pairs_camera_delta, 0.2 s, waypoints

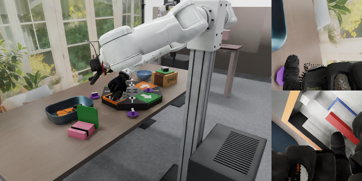R -117 50 1231, 2 92 38, 68 -29 67, 22, tips -6 -139 193, 4 -155 186, 0 -131 118, 8 -123 102, 20 -127 101. L -246 -62 1067, -68 74 3, -30 -31 91, 59, tips -51 124 192, -31 192 192, -19 132 96, -3 134 89, 8 132 78. Camera 550, 0 -92 -38

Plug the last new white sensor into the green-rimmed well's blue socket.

R: position x=+0 y=-35 z=-8 rotation rx=+0.4 ry=+0.9 rz=+0.4 grip=+3 thumb thumb_x=+1 thumb_y=+0 thumb_z=+0 index index_x=+0 index_y=+1 index_z=-1 ring ring_x=+0 ring_y=+0 ring_z=+0 little little_x=+0 little_y=+0 little_z=+0 | L: position x=+0 y=+0 z=+0 rotation rx=-0.1 ry=+0.0 rz=+0.0 grip=+2 thumb thumb_x=+0 thumb_y=+0 thumb_z=+0 index index_x=+0 index_y=+0 index_z=+0 middle middle_x=+0 middle_y=+0 middle_z=+0
